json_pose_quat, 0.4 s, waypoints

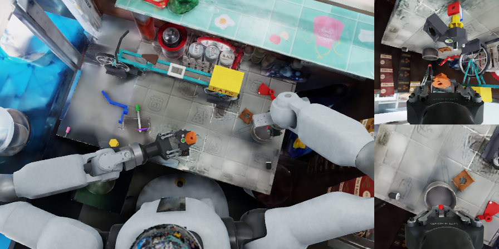R 322 -364 95, 1 -8 -100, 100 9 0, 11. L 288 -63 188, 27 -91 -32, 95 30 -4, 43. Camera 160 -41 1182, 17 -1 -98, -6 -100 0
{"right": {"position": [0.322, -0.364, 0.095], "rotation": [0.032, 0.673, 0.738, -0.028], "gripper": 0.011}, "left": {"position": [0.288, -0.063, 0.188], "rotation": [0.458, 0.472, 0.662, -0.360], "gripper": 0.043}}

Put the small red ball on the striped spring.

{"right": {"rotation": [0.032, 0.674, 0.738, -0.028], "gripper": 0.000}, "left": {"position": [0.340, 0.039, 0.191], "rotation": [0.569, 0.319, 0.627, -0.425], "gripper": 0.029}}
